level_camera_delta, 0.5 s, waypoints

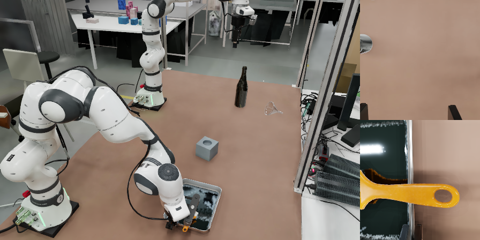R -18 993 756, 5 98 18, -33 19 -93, 8. L 320 512 1587, 1 100 -3, -31 -3 -95, 81. Camera 1018, 0 54 84, 100 0 0

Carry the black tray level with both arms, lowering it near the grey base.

R418498614499500500492 L382616413495500501481
